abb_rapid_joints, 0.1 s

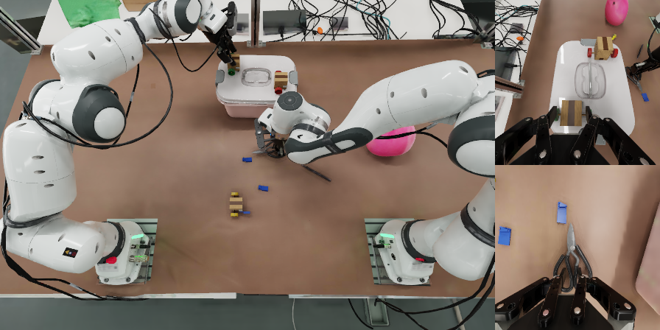R joints 30 29 19 -120 -19 148 -34, 373 -79 31, 0 0 -100, 99 12 0, 25. L joints -18 49 -13 -61 -15 119 72, 698 100 208, -1 -43 -90, -100 3 0, 61. Camera -8 36 932, 32 1 -95, -1 -100 -1
T_ROB_R: MoveAbsJ [30.2,29.0,18.9,-119.9,-18.7,147.8,-34.1], vmax, fine, tool0;
T_ROB_R: g_MoveTo 25.4;
T_ROB_L: MoveAbsJ [-18.0,49.0,-13.0,-60.6,-15.2,118.8,72.0], vmax, fine, tool0;
T_ROB_L: g_MoveTo 61.2;

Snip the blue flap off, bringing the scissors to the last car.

T_ROB_R: g_MoveTo 0.0;
T_ROB_L: MoveAbsJ [-18.0,44.8,-12.9,-65.4,-15.4,119.6,71.3], vmax, fine, tool0;
T_ROB_L: g_MoveTo 61.8;
